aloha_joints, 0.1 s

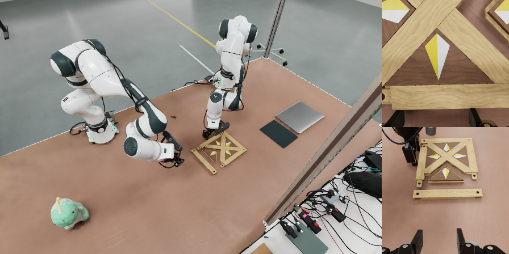R joints 22 12 -6 -122 53 129 -116, 521 -237 190, -7 61 -79, 99 10 0, 46. L joints -40 32 -10 -118 11 150 -62, 382 86 8, 0 0 -100, 9 -100 0, 80. Camera 1061 -512 1104, -56 36 -75, 53 85 1
[-0.698, 0.567, -0.166, -2.068, 0.191, 2.615, -1.087, 0.89, 0.391, 0.212, -0.101, -2.137, 0.926, 2.252, -2.018, 0.52]

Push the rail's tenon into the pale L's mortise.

[-0.699, 0.572, -0.166, -2.065, 0.188, 2.618, -1.088, 0.89, 0.391, 0.211, -0.101, -2.137, 0.926, 2.252, -2.018, 0.52]
